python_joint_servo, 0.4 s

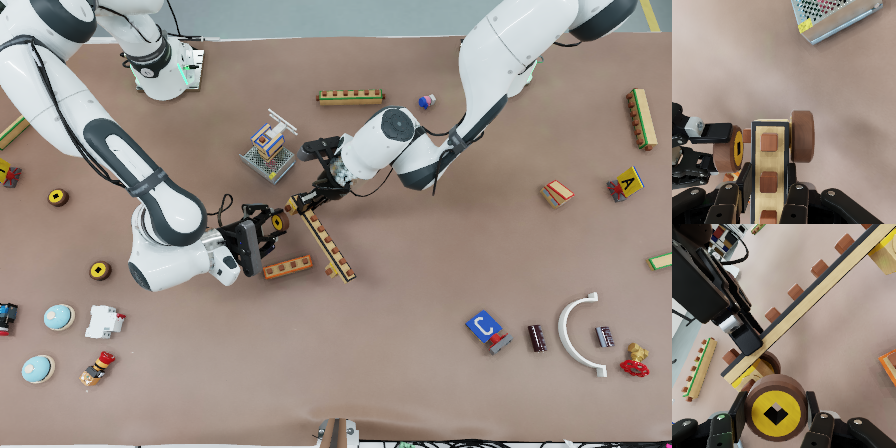R joints -8 51 34 -90 31 111 -76, 505 -125 103, -53 67 -52, 76 10 -65, 52. L joints -15 40 -36 -109 11 170 99, 478 -56 124, 12 -54 -83, -51 69 -52, 31. Camera 861 37 1038, -35 -2 -94, -1 100 -2
right.servo_j([-0.132, 0.896, 0.599, -1.569, 0.544, 1.944, -1.326])
right.gripper.move(0.052)
left.servo_j([-0.262, 0.689, -0.627, -1.901, 0.193, 2.963, 1.724])
left.gripper.move(0.031)

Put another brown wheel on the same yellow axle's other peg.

right.servo_j([-0.169, 0.821, 0.631, -1.684, 0.591, 2.000, -1.341])
right.gripper.move(0.011)
left.gripper.move(0.000)
